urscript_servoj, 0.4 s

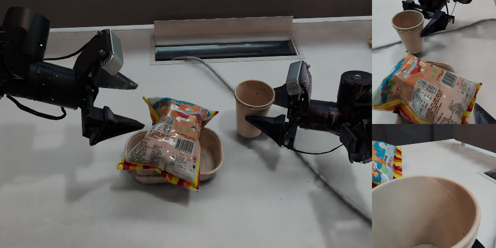R joints 1 125 61 50 -65 -14, 472 -136 83, 37 92 -12, 92 -38 -4, 69. L joints -11 103 84 -40 55 57, 392 93 186, 12 -86 -50, -99 -14 1, 87. Camera -40 34 626, 66 -4 -75, -6 -100 0
servoj([0.0210, 2.1903, 1.0708, 0.8728, -1.1394, -0.2387]) # right
rq_move(54) # right
servoj([-0.1855, 1.8002, 1.4587, -0.7008, 0.9640, 0.9979]) # left
rq_move(4) # left

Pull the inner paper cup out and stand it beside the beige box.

servoj([-0.0410, 2.0728, 0.7364, 1.1008, -1.1708, -0.2541]) # right
rq_move(62) # right
servoj([-0.4615, 1.8836, 1.4590, -0.3312, 0.7625, 0.6294]) # left
rq_move(1) # left
